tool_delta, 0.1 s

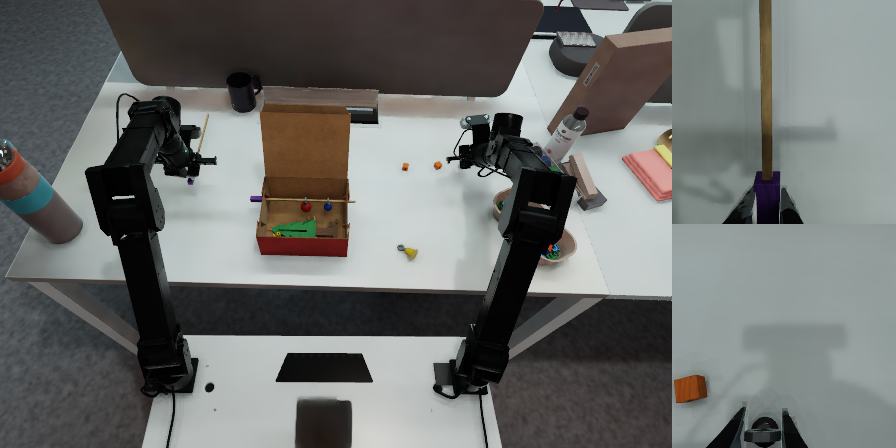R 375 811 746, -13 75 65, 98 2 18, 17. L -354 808 658, 0 98 19, 100 0 0, 11. Camera 871, 2 84 54, 100 -3 0

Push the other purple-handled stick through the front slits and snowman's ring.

R518473480503505493494 L493491471497500517489
